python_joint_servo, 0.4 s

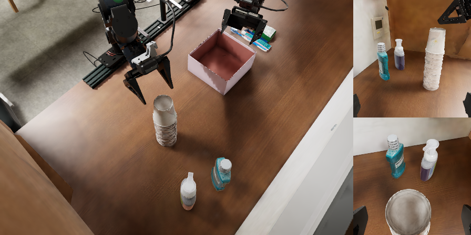R joints -27 76 65 -22 -10 -8, 380 -411 285, 80 -21 -56, -24 -97 2, 82. L joints -23 111 62 47 53 1, 407 -68 249, 25 -97 -1, -97 -25 2, 95. Camera 665 -661 871, -30 35 -89, 76 65 0
right.servo_j([-0.465, 1.324, 1.130, -0.379, -0.178, -0.144])
right.gripper.move(0.082)
left.servo_j([-0.398, 1.939, 1.087, 0.818, 0.926, 0.014])
left.gripper.move(0.095)

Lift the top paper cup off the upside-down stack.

right.servo_j([-0.444, 1.378, 1.091, -0.325, -0.164, -0.124])
